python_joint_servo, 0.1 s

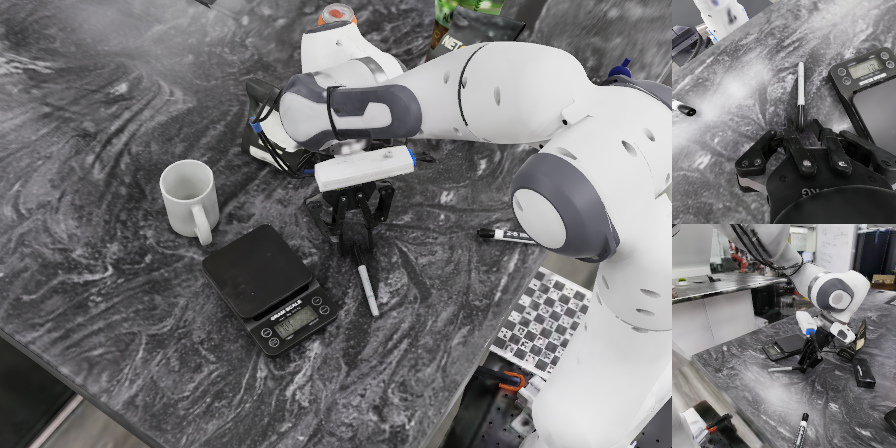R joints -20 6 0 -123 12 103 19, 422 -95 16, -34 34 -88, 70 71 0, 40. Camera 60 600 1186, 28 -50 -82, -87 -50 0
arm.servo_j([-0.343, 0.107, 0.003, -2.140, 0.214, 1.792, 0.324])
arm.gripper.move(0.040)

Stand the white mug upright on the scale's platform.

arm.servo_j([-0.343, 0.094, 0.002, -2.119, 0.212, 1.757, 0.331])
